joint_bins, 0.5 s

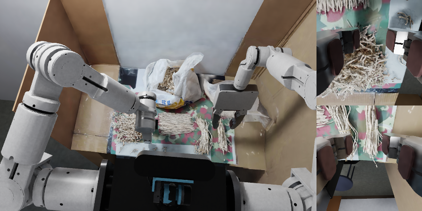R joints 39 99 87 83 8 60 -3, 359 -271 132, -23 -4 -97, 1 -100 4, 69. L joints 155 -107 -129 -99 -121 33 1, 312 86 44, 0 0 -100, -100 0 0, 62. Camera -27 34 1266, 38 1 -93, 8 -100 2

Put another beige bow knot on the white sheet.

128 128 128 128 128 128 128 176 128 128 128 128 128 128 128 151
